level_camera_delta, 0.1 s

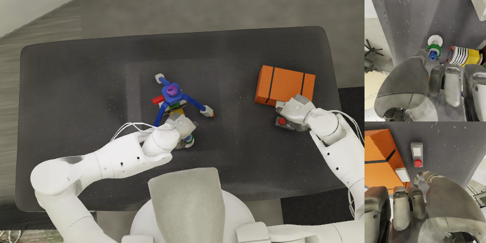R 356 1451 376, 2 99 11, 51 8 -86, 0, tips -41 -94 187, -39 -97 187, -23 -77 97, -4 -81 91, 15 -88 82. L 15 1463 315, 4 100 -2, 39 1 92, 31, tips -45 77 197, -43 117 197, -21 75 100, -1 76 94, 18 83 84. Camera 1538, 0 97 24, 100 0 0

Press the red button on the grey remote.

R500500500t500500500i500500500 L500500500500500500503t500501500i500500500m500500500r500500500
